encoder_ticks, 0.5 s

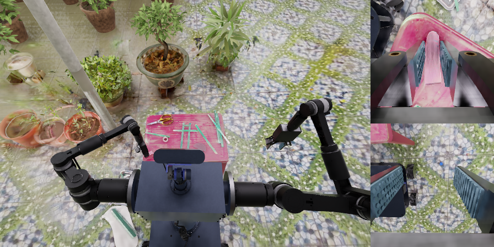R joints 25 -3 -109 99 114 18, 301 -491 323, 1 3 -100, 0 -100 -3, 62. L joints 17 41 -97 103 -79 9, 368 284 38, 0 1 -100, 84 55 1, 18. Camera -198 -40 1317, 54 4 -84, 3 -100 -2
2337,2009,805,3171,3343,2253,62,2240,2511,949,3219,1153,2147,18

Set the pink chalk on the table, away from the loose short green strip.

2337,2009,805,3171,3343,2253,64,2269,2523,970,3239,1174,2151,16
